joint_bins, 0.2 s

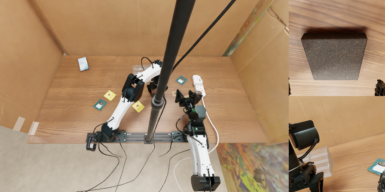R joints 0 2 1 0 -9 20, 242 -220 203, 99 15 -3, 13 -93 -35, 86. L joints -40 144 129 -85 12 -52, 316 -66 61, -26 -6 -96, 21 -98 0, 86. Camera -170 41 899, 48 -1 -88, -1 -100 1

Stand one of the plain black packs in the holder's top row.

128 128 128 128 128 128 255 128 133 117 142 128 127 255
